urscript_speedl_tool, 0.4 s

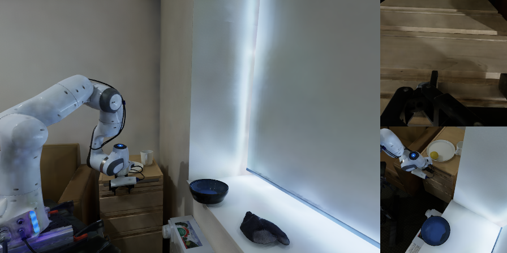R -407 601 1273, -10 94 32, -95 0 -31, 79. Camera 715, 0 14 99, 100 -1 0

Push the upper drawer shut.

speedl(in_tool([0.075, -0.001, -0.090, 0.02, 0.04, 0.12]), a=5)
rq_move(0)
